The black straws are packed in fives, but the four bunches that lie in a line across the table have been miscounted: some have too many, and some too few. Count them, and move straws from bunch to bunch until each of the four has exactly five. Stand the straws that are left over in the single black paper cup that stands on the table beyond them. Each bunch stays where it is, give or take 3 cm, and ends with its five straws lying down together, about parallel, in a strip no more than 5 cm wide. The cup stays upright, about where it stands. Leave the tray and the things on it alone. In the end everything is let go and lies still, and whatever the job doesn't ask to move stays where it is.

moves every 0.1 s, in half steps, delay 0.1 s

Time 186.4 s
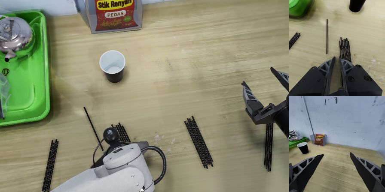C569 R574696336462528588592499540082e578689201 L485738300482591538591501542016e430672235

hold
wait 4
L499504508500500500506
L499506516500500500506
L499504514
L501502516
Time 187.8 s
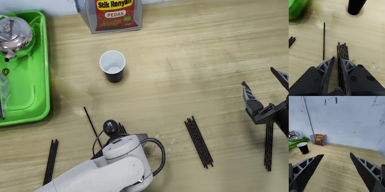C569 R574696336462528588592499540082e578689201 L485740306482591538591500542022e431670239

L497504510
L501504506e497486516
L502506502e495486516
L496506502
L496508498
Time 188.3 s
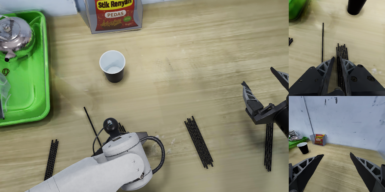C569 R574696336462528588592499540082e578689201 L485741307483591538591500542022e430668241

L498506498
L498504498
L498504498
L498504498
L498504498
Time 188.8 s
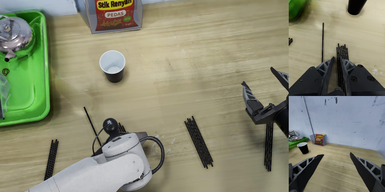C569 R574696336462528588592499540082e578689201 L485741308482591538591500542022e430668241

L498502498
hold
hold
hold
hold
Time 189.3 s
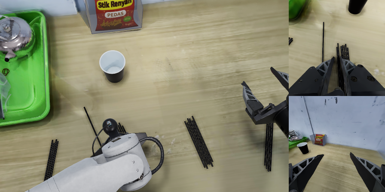C569 R574696336462528588592499540082e578689201 L485742307482591538591500542022e430668241

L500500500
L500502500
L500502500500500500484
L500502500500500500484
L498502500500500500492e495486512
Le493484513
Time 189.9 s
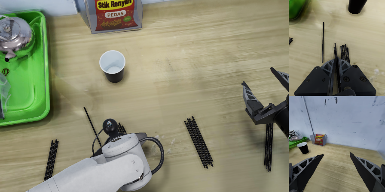C569 R574696336462528588592499540082e578689201 L485742307482591538591500542008e430668241

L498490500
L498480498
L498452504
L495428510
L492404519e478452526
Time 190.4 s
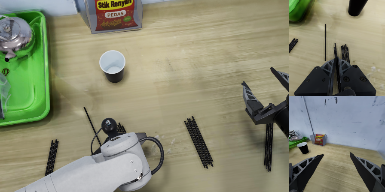C569 R574696336462528588592499540082e578689201 L484736306482591537591501542008e428665243

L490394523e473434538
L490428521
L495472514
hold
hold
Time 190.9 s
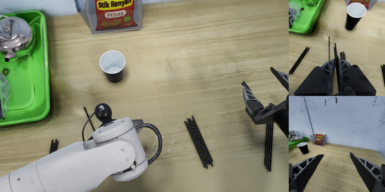C569 R574696336462528588592499540082e578689201 L483721310482591538591500542008e424656248

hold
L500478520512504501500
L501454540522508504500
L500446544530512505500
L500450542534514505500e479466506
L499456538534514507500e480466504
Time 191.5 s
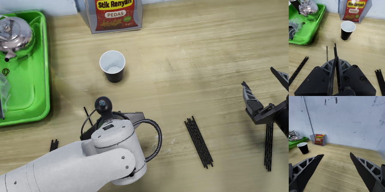C569 R574696336462528588592499540082e578689201 L483713317483583554593496535007e423654248

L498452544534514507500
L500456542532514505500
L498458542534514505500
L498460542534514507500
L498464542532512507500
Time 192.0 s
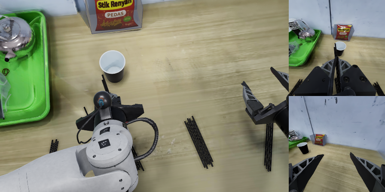C569 R574696336462528588592499540082e578689201 L483701329488560579597492521007e418649247

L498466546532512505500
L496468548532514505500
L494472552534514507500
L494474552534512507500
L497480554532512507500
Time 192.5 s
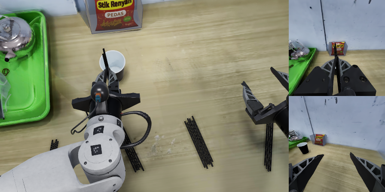C569 R574696336462528588592499540082e578689201 L483691342497533594600492506007e417648246

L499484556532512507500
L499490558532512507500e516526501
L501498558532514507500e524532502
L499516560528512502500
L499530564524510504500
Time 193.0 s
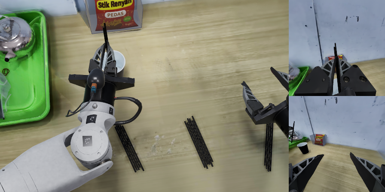C569 R574696336462528588592499540082e578689201 L483687357508503600600498492007e421653247

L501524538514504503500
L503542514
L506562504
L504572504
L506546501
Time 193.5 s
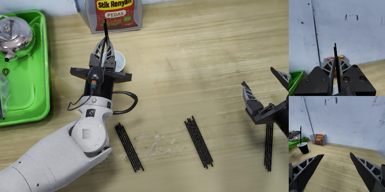C569 R574696336462528588592499540082e578689201 L482697364511494599599500489007e429659249

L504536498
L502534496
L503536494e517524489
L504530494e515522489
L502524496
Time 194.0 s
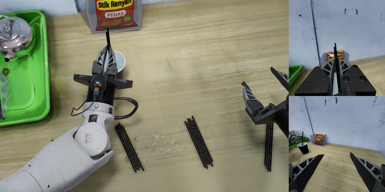C569 R574696336462528588592499540082e578689201 L482706364511494599599501489007e434664249

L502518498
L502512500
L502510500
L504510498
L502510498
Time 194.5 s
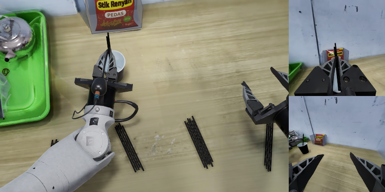C569 R574696336462528588592499540082e578689201 L482710364511495599599500489007e436666248

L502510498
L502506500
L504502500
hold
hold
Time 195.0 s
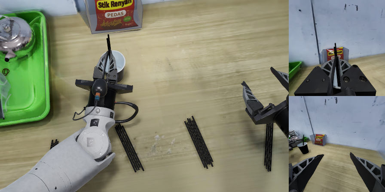C569 R574696336462528588592499540082e578689201 L482712363511495599599500489007e437667248

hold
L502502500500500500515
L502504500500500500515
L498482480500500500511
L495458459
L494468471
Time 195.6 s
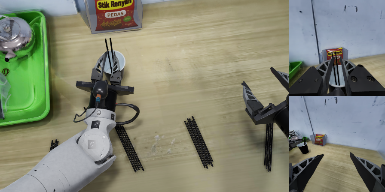C569 R574696336462528588592499540082e578689201 L483710361511495599599500489022e436666247

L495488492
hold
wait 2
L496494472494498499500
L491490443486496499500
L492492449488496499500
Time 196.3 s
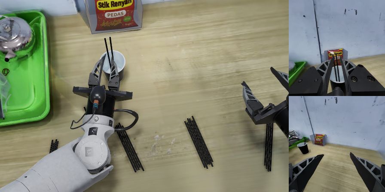C569 R574696336462528588592499540082e578689201 L482706355510498600600499490022e428664244

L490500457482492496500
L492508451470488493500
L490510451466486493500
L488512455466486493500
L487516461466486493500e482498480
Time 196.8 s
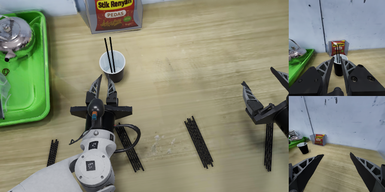C569 R574696336462528588592499540082e578689201 L479709342500522598600495501022e420660239

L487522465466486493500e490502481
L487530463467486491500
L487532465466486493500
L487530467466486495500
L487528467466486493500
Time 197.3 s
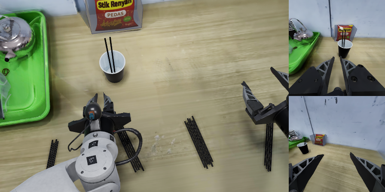C569 R574696336462528588592499540082e578689201 L476717332490552585598493516022e417659237

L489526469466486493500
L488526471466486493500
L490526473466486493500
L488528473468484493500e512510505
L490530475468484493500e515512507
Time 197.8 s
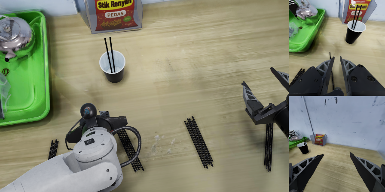C569 R574696336462528588592499540082e578689201 L473726323485575564595495529022e418659238

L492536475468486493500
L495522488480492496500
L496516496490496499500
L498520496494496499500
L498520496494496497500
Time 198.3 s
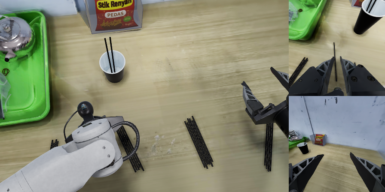C569 R574696336462528588592499540082e578689201 L470733318482588544592499539022e421661240

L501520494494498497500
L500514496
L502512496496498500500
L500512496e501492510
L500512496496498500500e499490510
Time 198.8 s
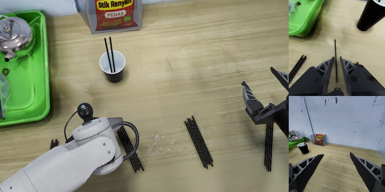C569 R574696336462528588592499540082e578689201 L470737316482590540591500541022e422661240

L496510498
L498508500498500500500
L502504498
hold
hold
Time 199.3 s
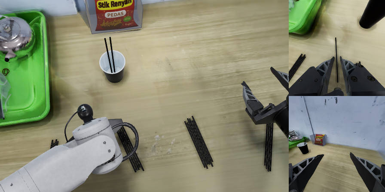C569 R574696336462528588592499540082e578689201 L469739316482590539591501542022e422661241

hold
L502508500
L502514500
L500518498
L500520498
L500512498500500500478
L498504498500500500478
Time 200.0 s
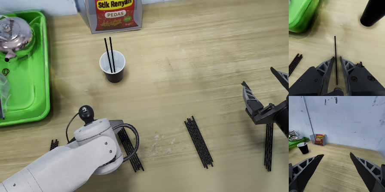C569 R574696336462528588592499540082e578689201 L470742316482591539591500541016e423661241

L498502498500500500490
hold
L498492498e492486505
L498482500e489482507
L490454497
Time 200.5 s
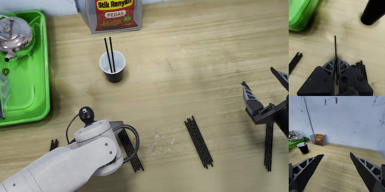C569 R574696336462528588592499540082e578689201 L470741315482591538591500541003e422660242

L483436491
L486454497
L492482503
hold
hold
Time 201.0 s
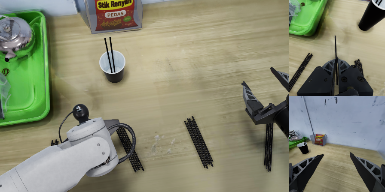C569 R574696336462528588592499540082e578689201 L468733314482591538591501541003e417656240

hold
L480498480500514498497
L461496459500528498497
L441502443498530502497
L443502441498532502497
L443502443500532502497
L443502443500530502497
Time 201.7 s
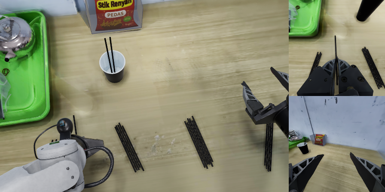C569 R574696336462528588592499540082e578689201 L459732304494591542599499516004e406648228

L447508443498528502497
L452510452498524502497
L461510463498518502497
L474518474500510502497
L483526483500506502497
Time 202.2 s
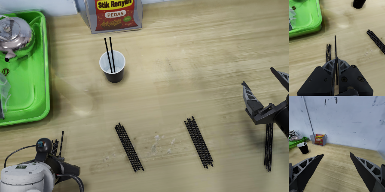C569 R574696336462528588592499540082e578689201 L449733293503590543600500493004e398638214

L489528483
L489522487498502500497
L493518489
L493514491500502502497
L495514492
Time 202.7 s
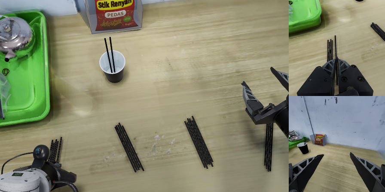C569 R574696336462528588592499540082e578689201 L447738291504590542600500490004e398637213

L495514492498502500497
L495514494
L495510494
L499508494500502500514
L498506496500502500507
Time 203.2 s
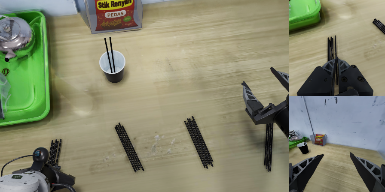C569 R574696336462528588592499540082e578689201 L446740290505591542599500489005e398637212

L496504498
L498504498
hold
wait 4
L498462518510500499500
L497424536520502498500
